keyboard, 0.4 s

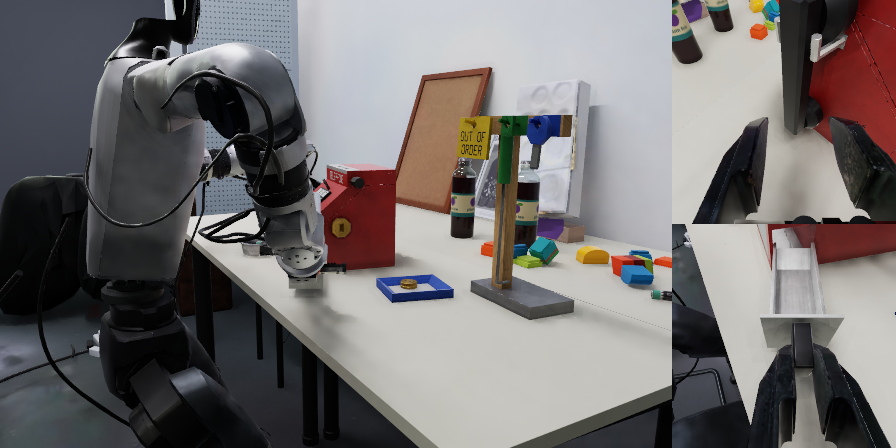R -46 216 743, -2 51 86, 100 1 2, 12. L -26 154 1102, 82 35 -46, -48 -2 -87, 41. Camera 259, 0 19 98, 100 1 0

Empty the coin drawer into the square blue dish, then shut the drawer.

R> d10 w3 q4 x12
